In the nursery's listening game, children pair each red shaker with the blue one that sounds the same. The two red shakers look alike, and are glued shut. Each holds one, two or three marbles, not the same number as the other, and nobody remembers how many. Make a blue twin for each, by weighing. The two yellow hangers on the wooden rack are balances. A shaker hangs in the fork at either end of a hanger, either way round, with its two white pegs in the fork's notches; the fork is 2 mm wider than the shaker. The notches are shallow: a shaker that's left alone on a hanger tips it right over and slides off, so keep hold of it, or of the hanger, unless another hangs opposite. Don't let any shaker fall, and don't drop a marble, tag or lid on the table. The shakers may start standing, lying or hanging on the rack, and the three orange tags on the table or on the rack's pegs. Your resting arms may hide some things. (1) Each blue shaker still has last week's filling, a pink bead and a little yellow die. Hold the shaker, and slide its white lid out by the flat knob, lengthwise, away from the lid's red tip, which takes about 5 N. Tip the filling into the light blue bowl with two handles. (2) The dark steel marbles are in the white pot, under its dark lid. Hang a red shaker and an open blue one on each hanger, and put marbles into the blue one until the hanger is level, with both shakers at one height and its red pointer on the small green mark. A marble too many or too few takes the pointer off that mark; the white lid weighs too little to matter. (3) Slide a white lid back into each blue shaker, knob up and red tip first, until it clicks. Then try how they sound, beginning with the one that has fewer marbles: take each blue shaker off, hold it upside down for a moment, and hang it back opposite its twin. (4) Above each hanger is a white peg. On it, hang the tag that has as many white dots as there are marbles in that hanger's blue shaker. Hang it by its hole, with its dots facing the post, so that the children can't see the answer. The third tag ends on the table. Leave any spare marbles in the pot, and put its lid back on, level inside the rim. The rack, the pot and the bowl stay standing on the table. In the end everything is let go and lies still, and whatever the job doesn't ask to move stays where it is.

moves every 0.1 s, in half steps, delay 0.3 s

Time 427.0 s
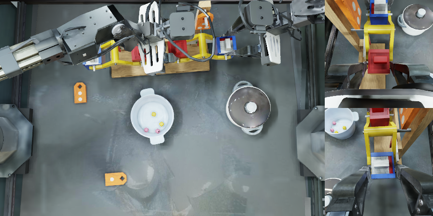C583 R543671310429570495493500600040 L510673307556583505493499600040

R500500500500500500517 L502500501500500500517
hold
hold
hold
hold
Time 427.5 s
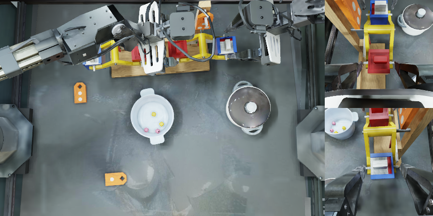C583 R543671311428570495493500600058 L510673307556583505493499600058

hold
hold
R508494499 L494494500
R516488500 L488486498
R527474502 L480470499
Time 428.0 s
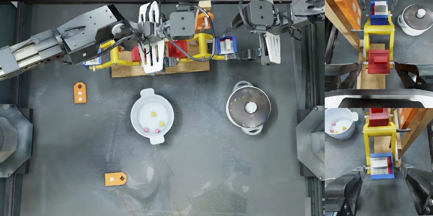C583 R543671311428570495493500600058 L511673307556583505493499600058

R536462501 L473456498
R539454504 L465450501
R540450505 L462454499
R514454499503508497500 L465458501504504495500
R489462491502512491500 L470462501509510489500
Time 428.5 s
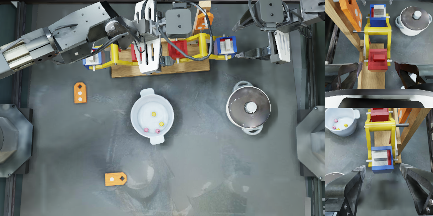C583 R548668311429570494493500600058 L508667307556583504494499600058

R464460477506506492500 L465456504514512483500
R451452469512500495500 L462452505516512482500
R446448465515492497500 L454450505514508480500
R444448463515486497500 L449454504513504482500
R443450465514482499500 L445460506510502482500
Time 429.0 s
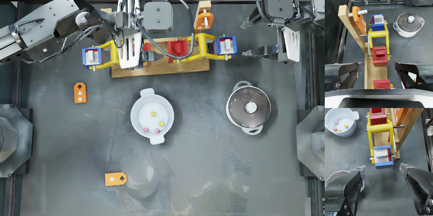C583 R549661309432573499499501600058 L502656307563577506500492600058

R441452468513480500500 L442466503509500484500
R435458471511480499500 L438476502504498485500
R433466474508480496500 L435482503503496487500
R427476480505482497500 L431494501501496490500
R424484488505486497500 L429502500499494492500
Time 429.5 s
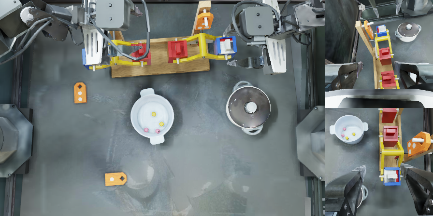C583 R538653302434575499489492599058 L492645308573567511502482598058

R423494495503492497500 L428516499496494492500
R422500502501496496500 L429526497495494493500
R424508509498502496500 L433540496491494495500
R426510516498506496500 L436550493490496497500
R429518519497510497500 L438558492486496498500
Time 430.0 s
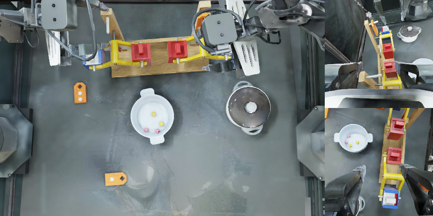C583 R522650299438578493477490597058 L475639309580558516497477597058

R432520521497512497500 L442564491484496497500
R434522522496514499500 L447570489481498497500
R435522524496516499500 L451574487481500497500
R445516522497514500500 L455576485481500494500
R453514518499512502500 L458574485480500493500
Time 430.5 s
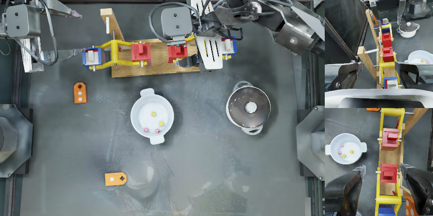C583 R508657303441581494484496599058 L461646307582554516494481598058

R468502510500508503500 L472554487483498496500
R479490503 L478550486482498493500
R487484497 L482550484484502491500
R490482497 L478552486484500491500
R490482497 L482548490484500494500
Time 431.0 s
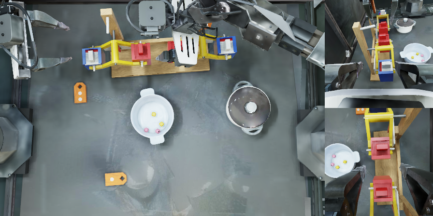C583 R500663308443582496493500600058 L451656306585552512493488599058

R490482497 L487542491484500494500
R490482497 L491540489485500496500
R491482495 L491538489487498494500
R491482495 L491536489487498494500
R493484496 L492534491487500494500
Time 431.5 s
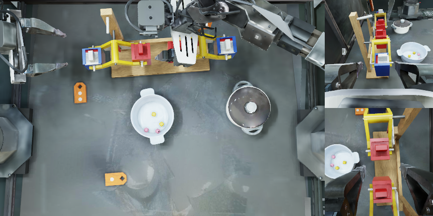C583 R499663308443582497494500600058 L448661304588547510493492599058

R494484498 L498530493487500497500
R494484498 L506528492488500498500
R494484498 L508524494490500499500
R494484498 L505524491489502501500
R494486498 L503524490489502501500
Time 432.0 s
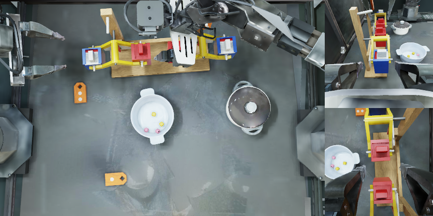C583 R499663308443582497493499600058 L446664304590543510492495600058

R495488496 L503522490492502501500
R495488496 L503520490492502501500
R495488496 L503522490489502501500
R495488496 L503522490489502501500
R495488496 L503520490492502501500
R495488496 L503520490492502501500
R495488496 L503520490490502499500
R497488497 L503520490490502499500
R497488500 L502522488490502502500
R498490499 L502522488490502502500
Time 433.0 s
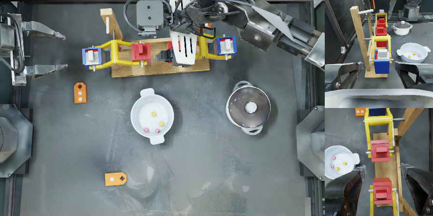C583 R499663308442582497494499600058 L447664304590543510491495599058

R500492500 L502522488490502502500
R500492500 L502520488489502501500
R500492500 L502520488490502499500
R500492500 L503520490490502499500
R500492500 L503520490489502501500
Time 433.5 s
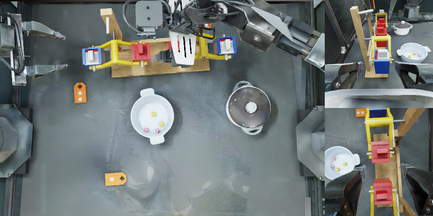C583 R498662307442581497493499600058 L446664304590543510491495599058

R500492500 L503520490490502502500
R500492500 L502522488490502502500
R500494500 L503520490490502499500
R500494500 L502520491490502499500
R500494500 L502520491492502501500
R500494500 L501522490490502502500
R500494500 L501518493492502501500
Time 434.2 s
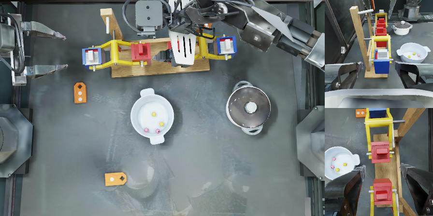C583 R498662307442581497494499600058 L447665304590543510491495599058

R501494498 L501514496492500501500
L501514496492500501500
L501516496493500499500
L501516496493500499500
L501514496492500501500
L501516493492502501500
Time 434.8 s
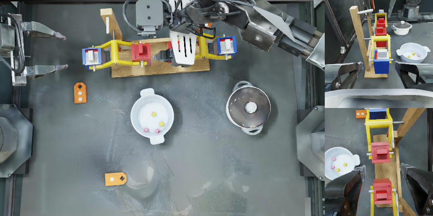C583 R498661307441581497494498600058 L447665304590543510492495600058

L500516494492502501500
L500516494493500502500
L501516496493500502500
L501516496492500501500
L502516494492500501500
L502516494492500501500
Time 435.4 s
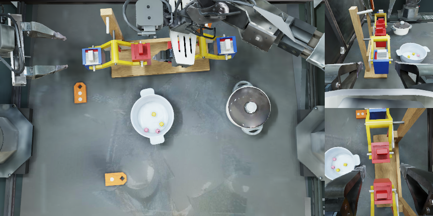C583 R498661307441581497494499600058 L447664304590543510492495600058

L501514496492500501500
L501514493490502499500
L501514493493502499500
L501516496493502499500
L501516496492500501500
L501516496492500501500
L501516496492500501500
L502516494492500501500
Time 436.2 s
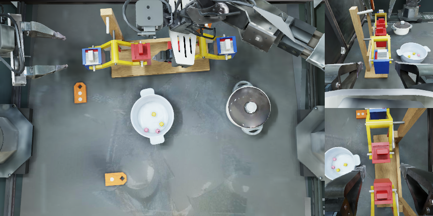C583 R498661307441581497494499600058 L447664304590543510492494599058

L501516496492500501500
L501516496492500501500
L501516493490502499500
L501516493490502499500
L501516496492500501500
L501516496492500501500
L501516496492500501500
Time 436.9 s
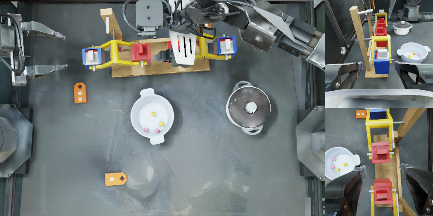C583 R498661307441581497494499600058 L447664304590543510492494599058

L501516496492500501500
L501516496492500501500
L501516496492500501500
L501516496492500501500
L501516496492500501500
L501514496492500501500
L501514496492500501500
L501514496493500499500
L501514496493500499500
L500514494493500499500
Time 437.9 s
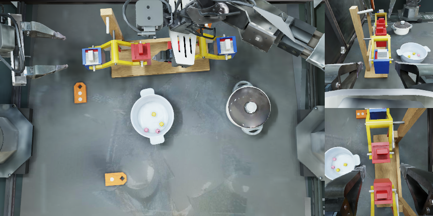C583 R498661307442581497493498600058 L447665304590543510492495600058

L501516493493502502500
L500514494493502502500
R490516499 L504524493493502502500
R480526499 L511530491493502499500
R474542496 L518536489493502499500
